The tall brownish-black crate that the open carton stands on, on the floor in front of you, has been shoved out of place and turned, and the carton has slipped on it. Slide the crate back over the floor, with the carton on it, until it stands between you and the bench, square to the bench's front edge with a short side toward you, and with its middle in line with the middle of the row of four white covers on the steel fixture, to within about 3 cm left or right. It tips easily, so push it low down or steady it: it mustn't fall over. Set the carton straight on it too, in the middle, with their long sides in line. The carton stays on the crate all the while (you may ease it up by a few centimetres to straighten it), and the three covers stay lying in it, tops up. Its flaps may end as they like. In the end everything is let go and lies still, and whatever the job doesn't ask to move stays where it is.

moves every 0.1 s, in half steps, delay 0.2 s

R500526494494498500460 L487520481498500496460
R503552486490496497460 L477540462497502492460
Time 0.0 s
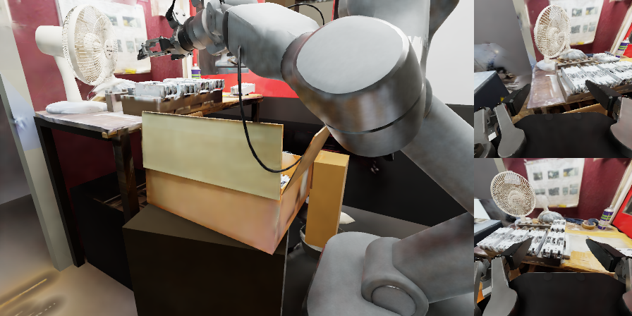C520 R493491528410525536537502593096e648505506 L440497439427529562565498576096e531505312

R505570484486494495460e527474510 L466552449497500490460e491438439
R503546490490496497460e520468524 L477534466496498494460e480442450
R505546492492498495460 L479538464494500494460
R503556484490496497460 L481546462497504490460
R503570482488494497470 L470554445495500490469
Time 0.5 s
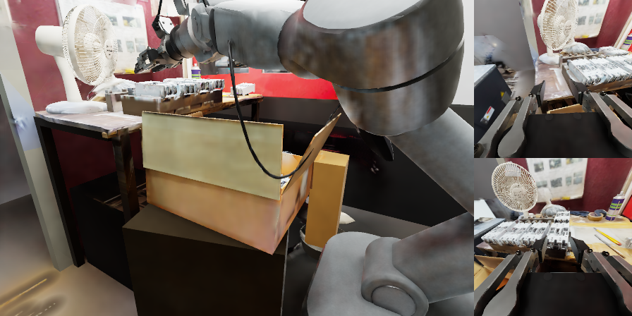C520 R493502525409529531534509593030e652502506 L435505431430534563566495575031e530497304

R505550490492496497485e512488503 L479532464498498494483e494458469
R507548491492498495500e512490503 L483534465498500494500e492454471
R505556484490496497500 L483548459495504492500
R508568481486494497500 L478560446495502490500
R507548491490496495500 L483536463498500494500
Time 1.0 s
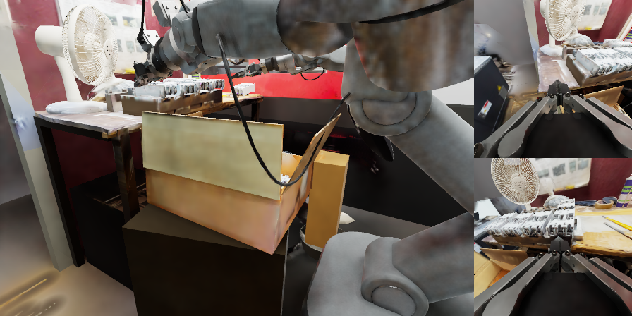C520 R494514521408532524530517594000e655501505 L430516421434541563567492574000e531488297

R507546491492498497500 L489540465499498492500
R507554485490496499500 L491548463499502492500
R512572481488496495500 L488560453497502490500
R509546491492498495500 L491540465496500494500
R509544487492496497500 L496540470496500494500
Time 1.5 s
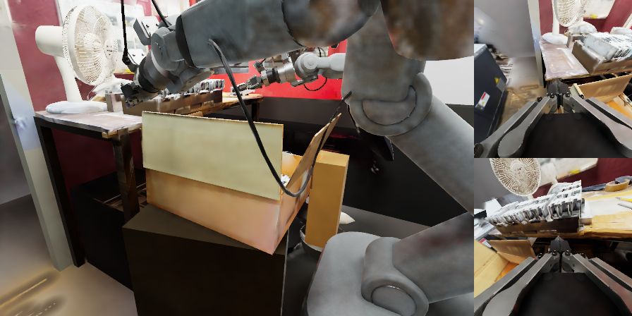C520 R495528517408536517527524593000e657501503 L428528412439547564567487573000e533484294

R509552483490496499500 L501552468499502492500
R514570481488496497500 L499566460497500492500
R509546487492498497500 L498546472496500496500
R511546489492498497500 L508546477498500494500
R511552483490496499500 L512556473499502492500
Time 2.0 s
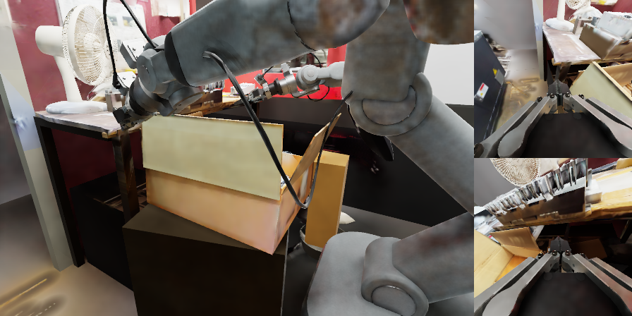C520 R497539513408539511524531592000e658502501 L427540404442551563566485573000e534482292

R518570479488496495500 L513572465497502490500
R511546487492498497500 L508548477498500494500
R511542487494498498500 L512548479498500496500
R514552481492498497500 L518558475498502494500
R518566477488496497500 L521574468497500490500
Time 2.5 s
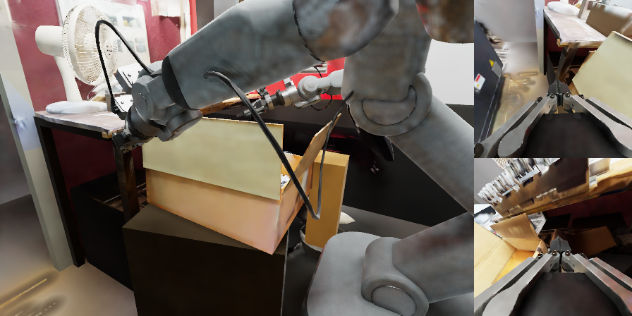C520 R499550509408539505521538590000e659503499 L429551399445554564567483572000e535482292

R513546485492498497500 L512548477498500494500
R515544489494498498500 L516544481498500494500
R514550479490496499500 L520556476498502494500
R522568478488498497500 L526570470499502492500
R515544485494500498500 L516548477498500494500
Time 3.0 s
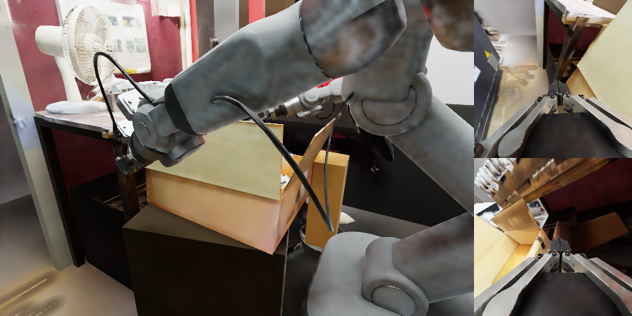C520 R503563503409540498519546587000e659505496 L434567392450559563566479572000e537483292

R515544483494498498500 L518544479498500494500
R516548479492496499500 L522554476498502494500
R522564478490496497500 L528568470499502492500
R515542487492498497500 L518544479
R513540485494500498500 L518542481498500496500
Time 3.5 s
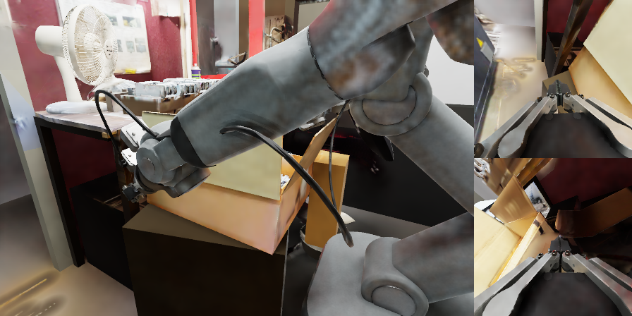C520 R507574498409541493517551585000e659507494 L439579386454562563566476571000e538485293

R514546477492498499500 L524552480498500494500
R522562470490496497500 L534568473499500490500
R515542487494498498500 L522544482
R513538485494500498500 L520542482498502496500
R516544477492498499500 L528550482498502496500
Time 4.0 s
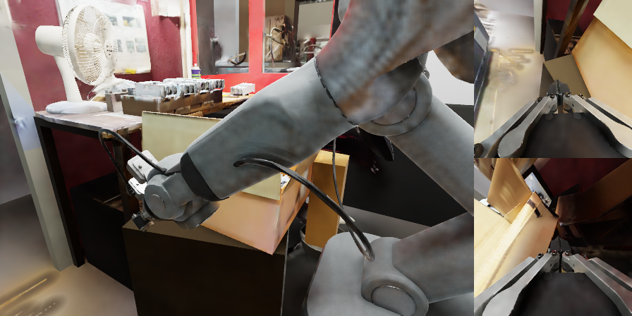C520 R510586493410542489516556581000e657510491 L445592381457565563565474571000e540489294

R523560468490496497500 L536566475499500492500
R517542485494498498500 L525544484498502494500
R515536485494500498500 L521540484498502496500
R516544477492498499500 L529548486498502494500
R521556466490498497500 L542566481499500490500
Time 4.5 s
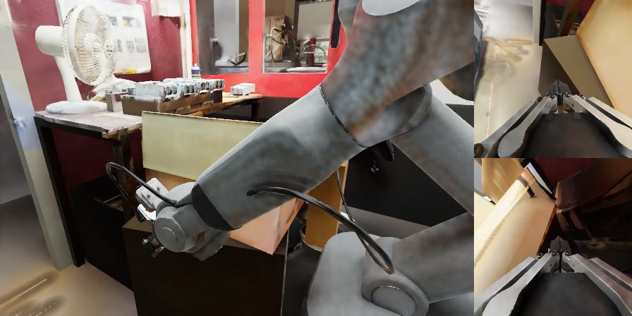C520 R514595488410541484515561578000e655512488 L450602377461567563565472571000e541492296

R515540483494500498500 L527542490
R514534479494498498500 L525540488498500496500
R516542473492498499500 L531550488498502496500
R521552464490498497500 L543564485499502492500
R518540477494498496500 L529542490498502494500
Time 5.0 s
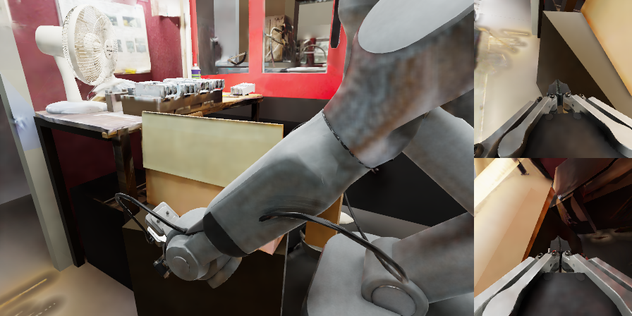C520 R517605481411540479513566574000e653515485 L458615373465570562564469571000e543496299

R514534479494498498500 L527538490498500494500
R513540469492498499500 L533548491498502494500
R517548459490498497500 L545558490499502492500
R514536473494500498500 L529540492
R507526483496500498500 L523532494498500496500
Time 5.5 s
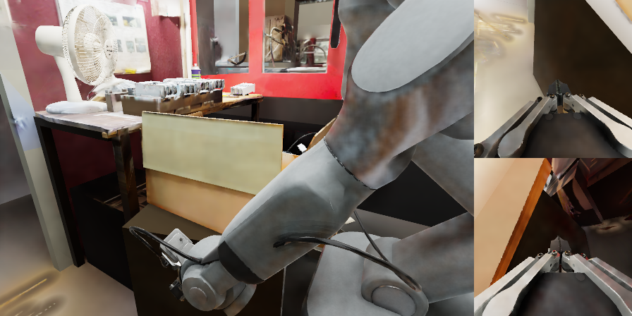C520 R522616471412541474513572569000e649519481 L468628370470573562563466570000e544501303

R506522478 L522530496
R506520476496500500500 L524528496500502496500
R506518478 L520524496
R505516486498500498500 L512518495
R503512490 L512516499498500498500
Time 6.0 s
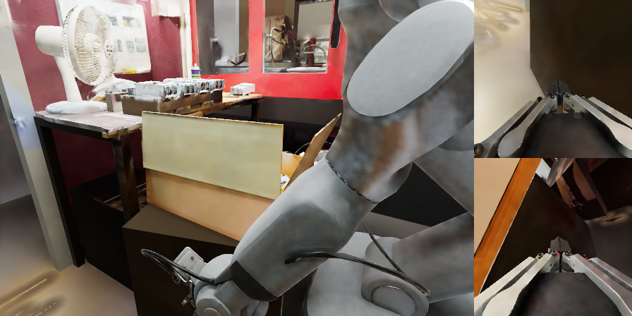C520 R523620467413540473513573566000e646521478 L472634369473574561562465570000e544504306

R503510490498498500500 L512514501
R503510488 L510512501
R503510490498500498500 L512514499500500498500
R503510488 L512514499
R503506492 L506508500
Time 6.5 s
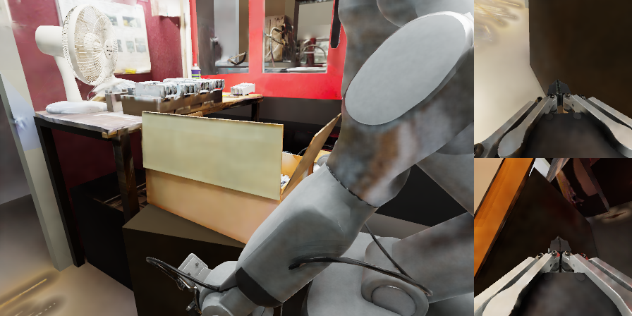C520 R523623464413541472514574565000e645522477 L475638368473575561561464570000e545505307

R502504496 L504504500
hold
hold
L502500504
L502500504
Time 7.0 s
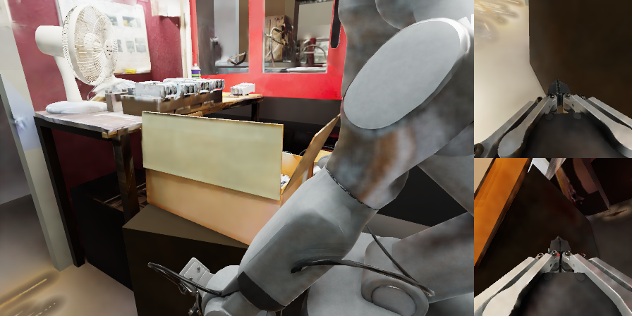C520 R524623463413541472514575565000e645522476 L476639368474575561561464571000e545506308

hold
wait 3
R496500470494498504500 L510500525506504496500
R493502441487498507500 L518500548512508495500
R495506437487498507500 L516502547510506495500
R499506458 L515500539
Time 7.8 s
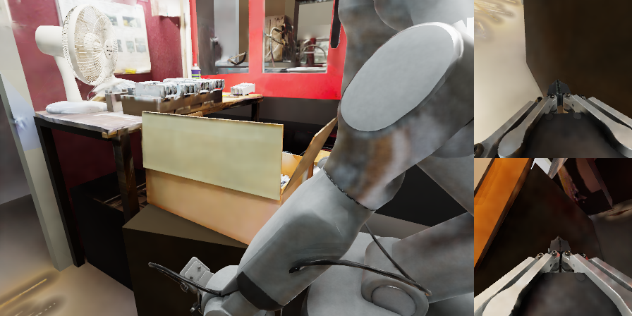C520 R523623457412537469511578562000e644523474 L478639373477572565563460567000e544507309

R500504472 L515496539
R509500487500502500500 L520494548502500500500
R520498496498504500500 L529490563506504498500
R533498509498504502500 L536490579510506497500
R541498519498506504500 L541490588514506495500
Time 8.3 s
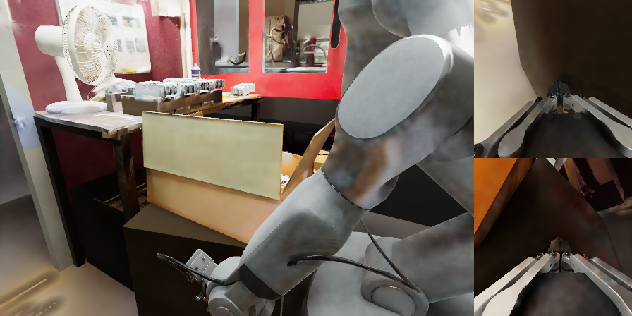C520 R524624453411535470511579560000e643524471 L479639379477573564562460567000e545509311

R542498523498506504500 L543492592514506495500
R542500521498506504500 L543490592512506495500
R542500521498506504500 L541490592512506495500
R542500523498506502500 L543490590512506495500
R542500523498506502500 L543492590512506495500
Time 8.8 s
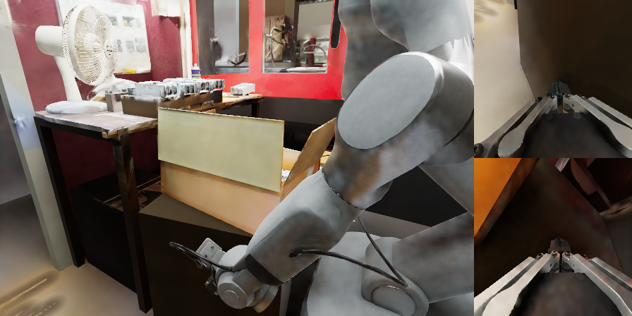C520 R534624462408532477513579559000e647522470 L484639392479569569563456564000e547512314

R540498523498508504500 L543492590512506495500
R540498523500508504500 L543492588510506495500
R540498521500506502500 L545492586511506493500
R538498523498506502500 L545492586511506493500
R538498525500508502500 L545492586510506495500
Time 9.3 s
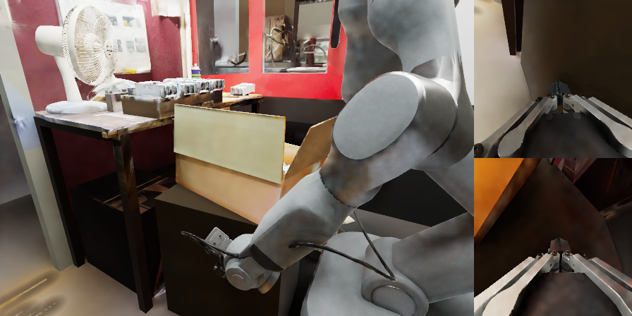C520 R544624472406530485516579559000e651521470 L489639407481566573562451561000e548516320

R538500525500508502500 L545492584510506495500
R536500521500506502500 L544492580508506495500
R521500510 L537494561506506494500
R518500505500504502500 L536492555506504494500
R516498505 L536492553506504496500
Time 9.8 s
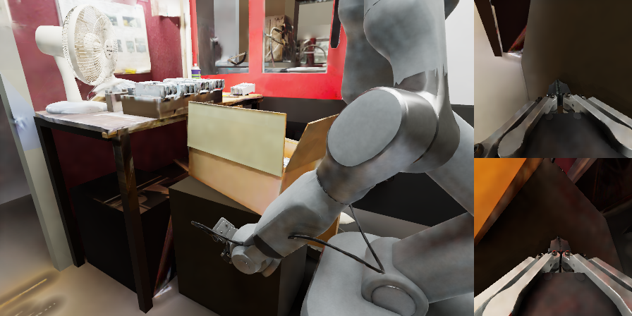C520 R553624481405529492519579558000e653519470 L493639420484564575562448558000e549519325

R517498507500504502500 L536492553506504496500
R514498505 L534492551506506496500
R508498499 L531492543506506496500
R506498496498500500500 L529492538506504496500
R506498496500502500500 L531492539506504494500
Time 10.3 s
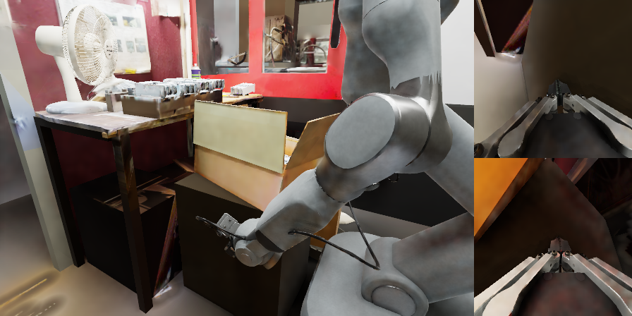C520 R557624485404528496520579558000e654519469 L495639426484563576563447557000e549520327

R506498498 L531492541506504494500
R506498498 L531492539506504496500
R504496496498500502500 L531492537504504496500
R500498494 L530494532504504496500
R497498490 L526492528504504496500
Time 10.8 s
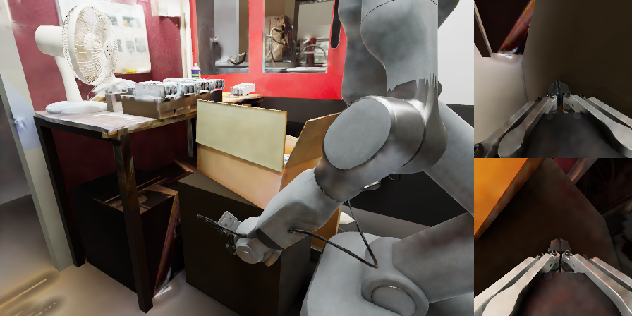C520 R559624487404528498522578558000e654519469 L496639429484562577562446557000e549521329

R495498488 L526494524504504496500
R495496488 L526494524504504496500
R495496488 L526494524504504496500
R495496488 L526494524504504496500
R495496488 L526492524504504496500
R495496488 L526492524504504496500
R505498508494506502500 L506496500502502498500
R518500528490514501500 L488498477500500500500
R523504534490516499500 L479500464
R506504531488516499500 L502494452500500500500
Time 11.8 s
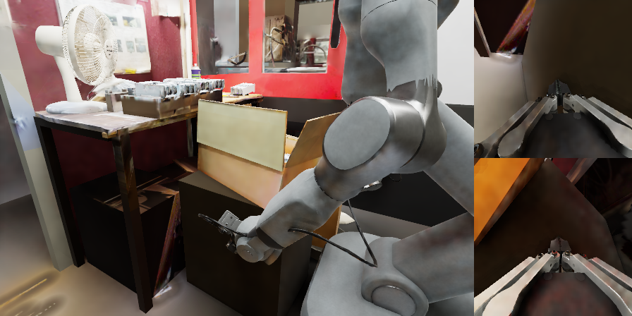C520 R560623489404527502524581554000e654519468 L496638429486562577562445555000e550521328

R482500525484518503500 L532482450504502498500
R475498516488514505500 L543484461504502496500
R468498520487512507500 L545484463504502496500
R464500527483514507500 L547474464506504496500
R466500525486514505500 L545480461504504496500
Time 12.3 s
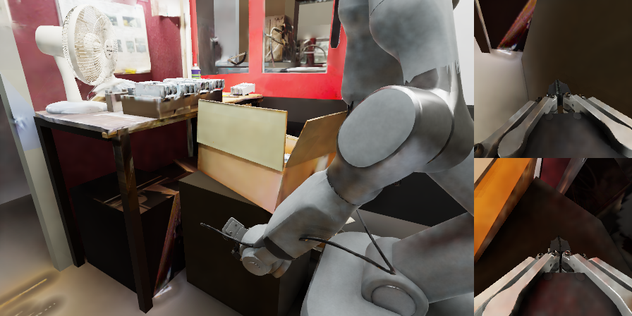C520 R556624495404525512528588539000e651521465 L504634419489559580562442552000e553516320

R462500525486512505500 L545478463504502498500
R458500527484512505500 L551474464506502498500
R458498527488510505500 L549480466504504496500
R475498506483504507500 L548482474504504494500
R491504491479498506500 L545480486506504496500
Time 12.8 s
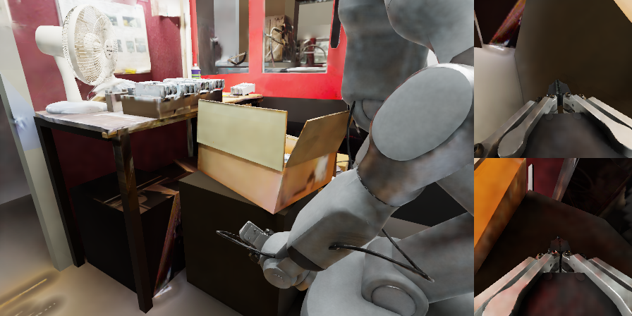C520 R547624500404523518527593525000e646524464 L516629411493556583563438547000e557511313

R499508490482498505500 L543486487506504496500
R491504485492500501500 L532490501
R488500477 L521496510
R486496473e504498498 L517496515
R490498475e504498504 L513496513
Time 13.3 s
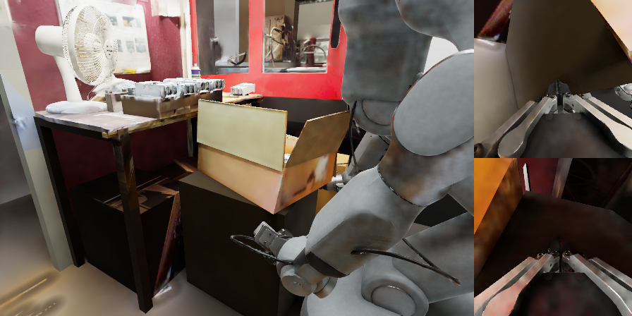C520 R545625497404522515524596515000e642525465 L525626410496553585562435543000e560509309

R486498471492496503500 L521494514
R484498471486498505500 L525492516
R483498467486498505500 L531492519
R481498464488498503500 L535490519504504496500
R479498466484498505500 L537490519504504494500
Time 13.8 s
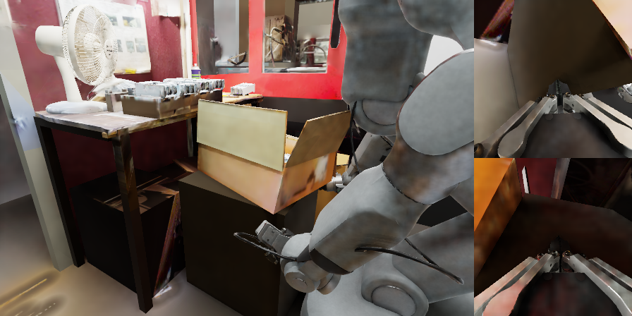C520 R545625498404522518524597509000e643525465 L525626410494554584563437545000e561508309

R478498468480498504500 L540490521506504494500
R480498468488496503500 L536490521506504494500
R483496467494494504500 L532490523506504494500
R485496467496494504500 L528490522504504494500
R485496467496494502500 L528490522504504496500
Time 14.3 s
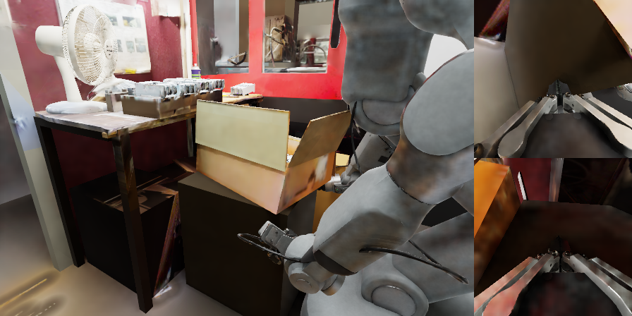C520 R544625498404522518523597501000e642525464 L527626410494553584562436545000e561508309

R485496465496494502500 L526490522504504496500
R485496465496494504500 L524490522504504496500
R487496465496494504500 L524490522504504496500
R487496465496494502500 L524490522504504496500
R487496465496494502500 L524488522504504496500
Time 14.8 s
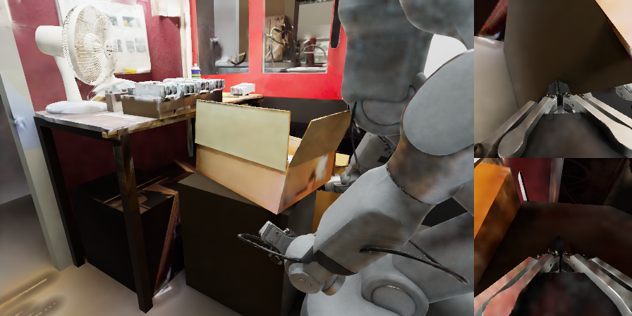C520 R543625498404522519522597501000e642525464 L527627410495554584562435545000e561508309

R487496465496492502500 L524488522504504496500
R487496465496492504500 L524490522504504496500
R487496465496494504500 L524488522506504496500
R487498467496494502500 L524488522506504496500
R485498467496494502500 L524490522504504496500
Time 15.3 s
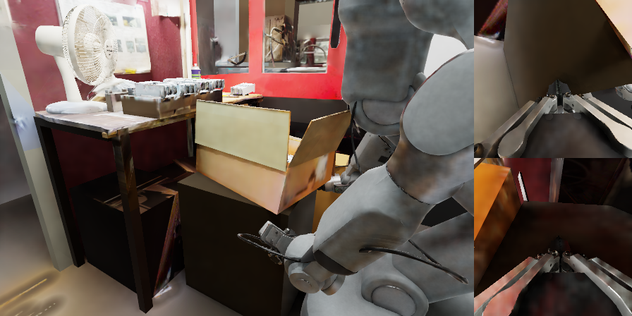C520 R544625498404522518522598501000e642525464 L527627410495554584562435545000e561508309

R487498465496494502500 L524490522504502496500
R487498465496494502500 L524488522504502496500
R487498465496494502500 L522488522506502496500
R487498465498494502500 L522488522506504496500
R487498465498494502500 L522488522504504496500
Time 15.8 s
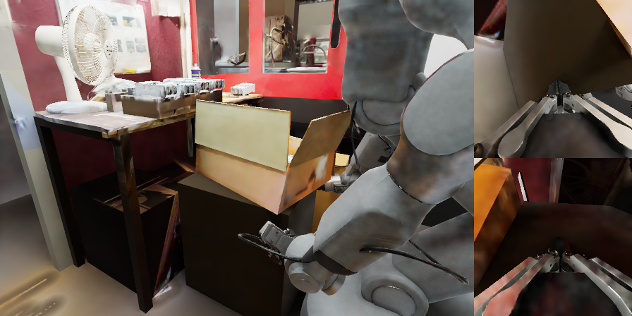C520 R543625498404522519522598501000e642525464 L528627410495554584562435545000e561508309

R487498465496492502500 L522490522504504498500
R487498465496492502500 L522488522504504498500
R487498465496492502500 L522488522506502496500
R487498465496494502500 L522488522506502496500
R487498465496494502500 L522488522504504496500
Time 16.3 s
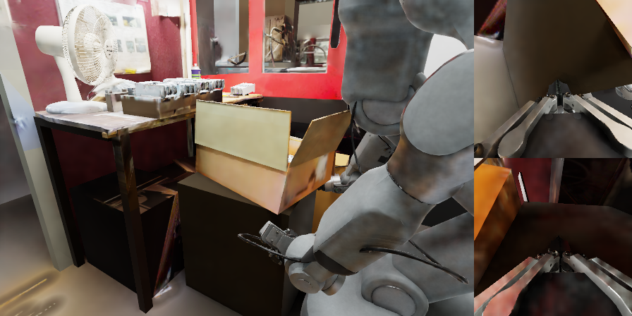C520 R543625498404522519522597501000e642525464 L528627410495554584562435545000e561508309

R487498465496494502500 L522488522504504496500
R487498465496494502500 L522488522504504498500
R487498465496492502500 L522488522506504498500
R487498465496492502500 L522488522506504496500
R487498465496494502500 L522488522504502496500
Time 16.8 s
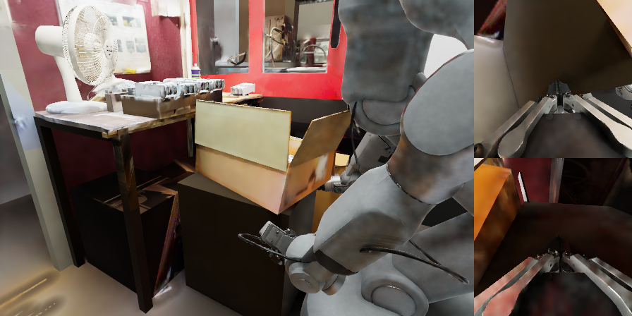C520 R543625498404522519522597501000e642525464 L528627410495554584562436545000e561508309

R487498465496494502500 L522488522504502496500
R487498465496494502500 L520488522506504496500
R489498465496494502500 L520488522506504496500
R489498465496492502500 L520488522504502496500
R489498465496492502500 L520488522
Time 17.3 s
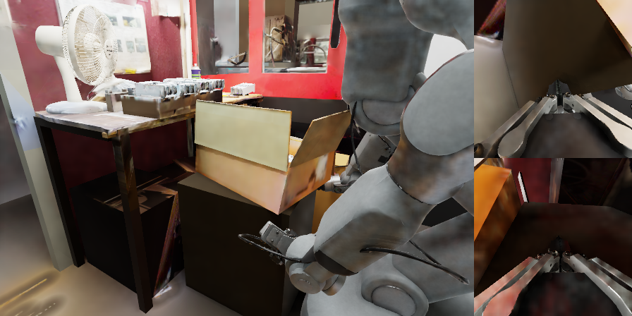C520 R543625498404522519522597501000e642525464 L528627410495554584562435544000e561508309

R489498465496494502500 L520488522506502498500
R489498465496494502500 L520488522506504498500
R489498465496494502500 L520488522504504496500
R489498465498494502500 L520488522504504496500
R489498465498494502500 L520488522504504496500
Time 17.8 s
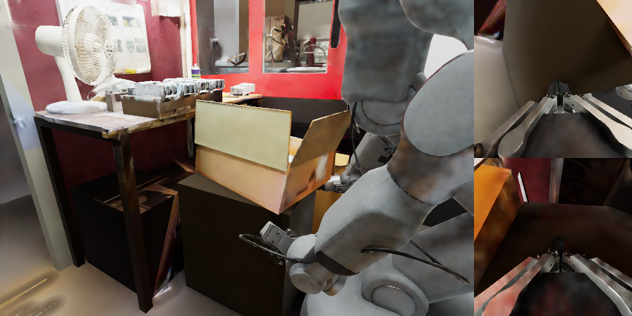C520 R543625498404522519522597500000e642525464 L528627410495554584562435545000e562508309

R489498465496492502500 L520488522506502498500
R489498465496492504500 L520488522506502498500
R489498465496494504500 L520488522504504496500
R487500465496494502500 L520488522504504496500
R487500465496494502500 L518488522504504496500
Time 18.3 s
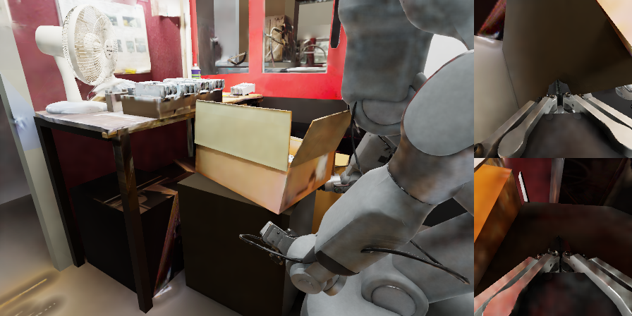C520 R543625498404521518522598501000e642525464 L528627410495554584562435545000e562508309

R487500465496494502500 L518488522506502498500
R487500465496494500500 L518488522506502498500
R503500492498502498500 L504492500502502498500
R518500520500508498500 L489496481500502498500
R531500543500514496500 L477500464498500500500
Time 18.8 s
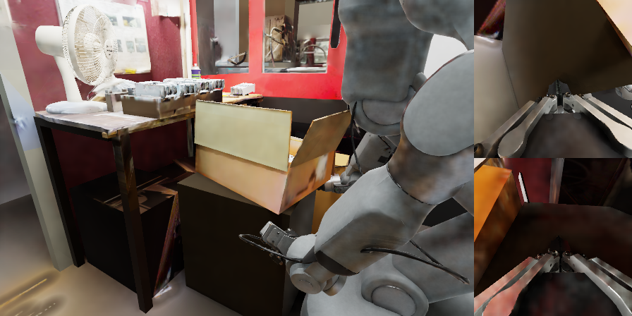C520 R543625498404522519523597501000e644524463 L528627410496553584562435544000e561508308

R550488532502516498500 L462488473500498502500
R562472503504512502500 L458468495504500502500
R570474482504510502500 L461458509508500503500
R576456482506512504500 L457444517510502503500
R580438480506516504500 L450432522512502503500
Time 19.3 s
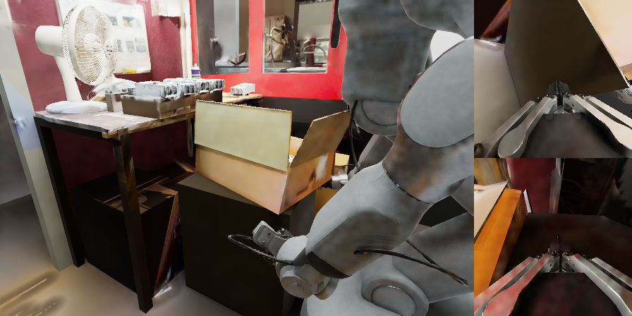C520 R555621501407522530523597500000e653520459 L522621407496551586562434542000e558506306

R567420485508512505500 L445424530514502505500
R546404498510508505500e583438489 L451424530512502505500
R522390520509502507500e573440510 L455424535512502503500
R504388520507496511500 L457422539514502503500
R479394534509492511500 L464424543514504503500
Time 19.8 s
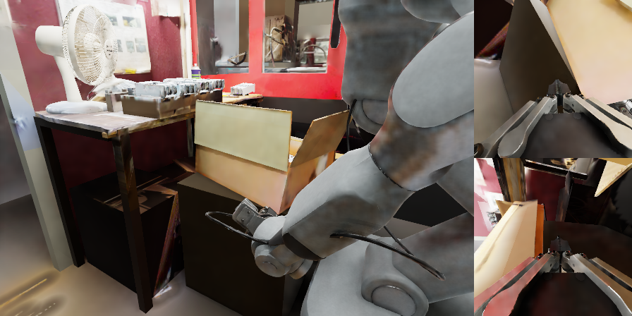C520 R570601500409516539519598506000e670509454 L511603415497541591565431533000e554503303

R458404543509486509500 L468426548514504503500
R442406546507482511500 L470426550514502503500
R439410541507482509500 L472426552514502503500
R462444525504490504500 L480454528508502503500
R485476507 L489482507
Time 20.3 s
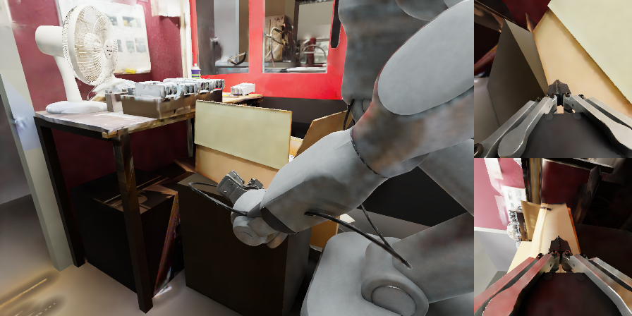C520 R560578509404506528511598514000e678500462 L504585427499529596567429523000e551502303

L496500498
hold
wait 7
R483504483500490498500 L521500516502502498500
R467506463498478496500 L541502533506504496500
R466500469500484498500 L545500534504504496500
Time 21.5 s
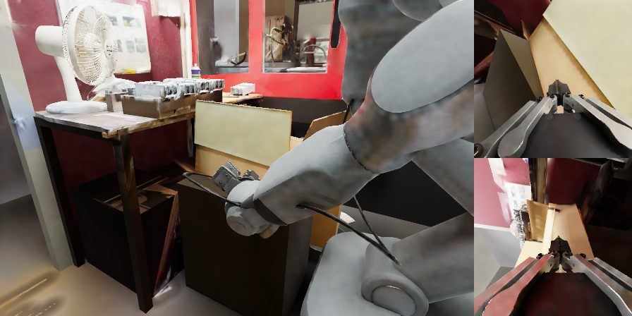C520 R558576508403506524510598515000e679499466 L503583429499528596567429521000e550503304

R476494480 L532500523
R475496484500498498500 L520498506
R469496487500494498500 L518500497
R455496488500488498500 L519500487
R445496488500484498500 L520498482
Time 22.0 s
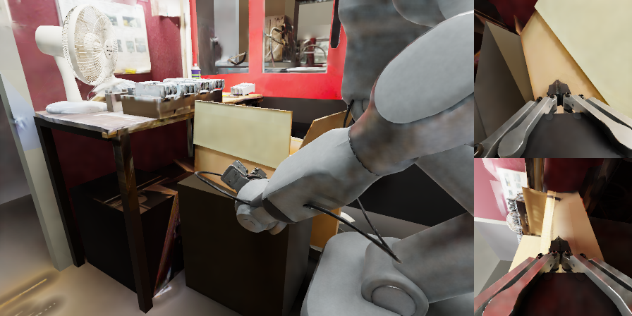C520 R551576505402509518512598516000e677500470 L509583433500527596567428520000e552504304

R441496485500484498500 L520498482
R445496484500486500500 L519500483502504498500
R463498481500490500500 L517498491
R469500481500492500500 L516500495
R469502481500492498500 L516500495
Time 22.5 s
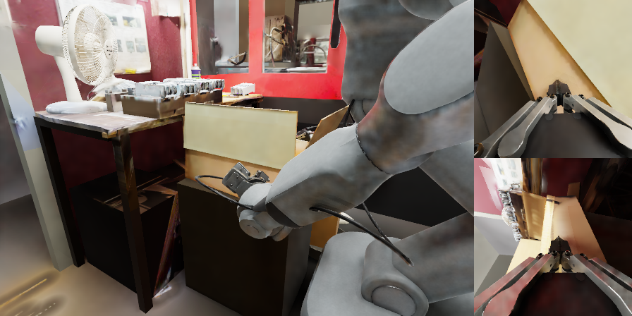C520 R540575506401510510512598518000e673503475 L510583428501526596567428519000e552502302

R470502480498490498500 L514498495
R474500478498490500500 L514498495
R480500478498492500500 L514500497
R484502479498494500500 L514500499502502496500
R484502479498494498500 L514498499
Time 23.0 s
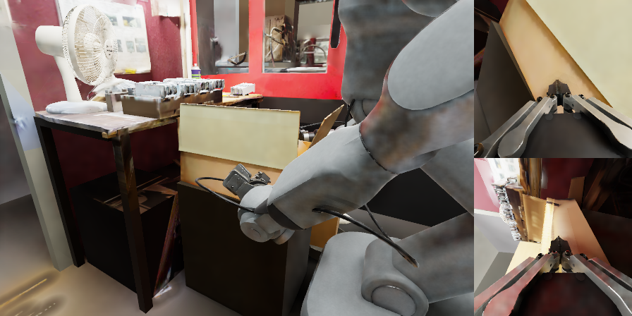C520 R534575506401511507512598518000e671505477 L510583426501526596567428519000e552501301

R482504478500492498500 L512500499
R482502478500492500500 L512498499
R488502479498494500500 L512500501
R494504477 L512500503
R496504478 L512500503
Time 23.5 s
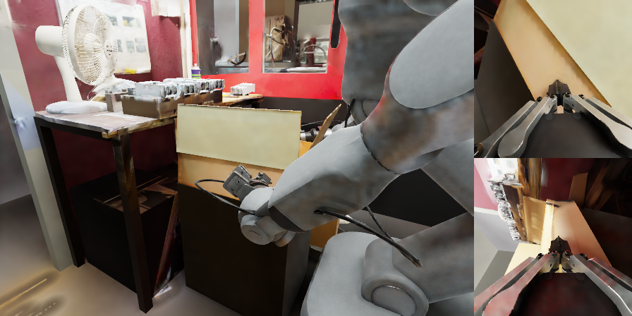C520 R531575506401512505513597519000e669505478 L511583425501526597566427518000e552500301

R496504480 L512500503
R496504480 L512500503
R496504478 L512500505
R498504478 L512500505
R498504478 L512500503
R507498507500498500540 L495492484502502500540
R521492534502502500540 L477484462502502500540
R524492548502504500540 L467486455500498502540
R519456544504504506540 L473458464504500502540
R511420533505500510540 L484424473510504503540
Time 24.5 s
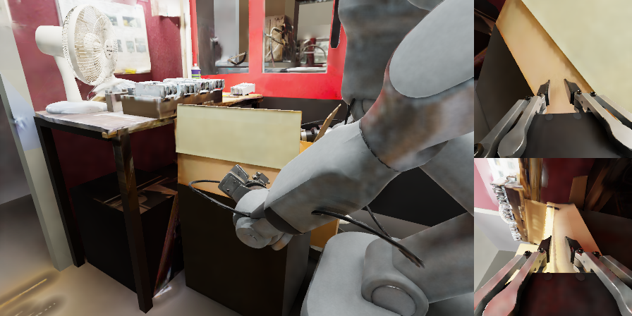C520 R534574511401511506512597519041e671503480 L507580420501525597566427518040e550497298

R508402531505498514540 L478406476512506503540
R508398531505500514531 L478406476512506503533
R510402531505500512518 L478408474510506503519
R510400529507498515507 L480410472510506503508
R505440518505500508500e512484499 L491446485506506502500
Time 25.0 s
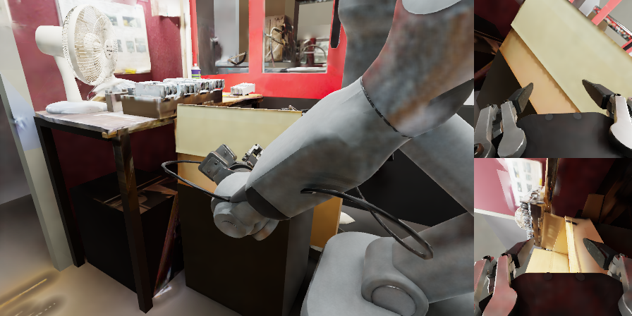C520 R537552519400501507502598522099e676497483 L501558413505515599568427508099e547487292

R502482506e505498492 L500486496
L506500500
L504500500
L504502500
L504502500
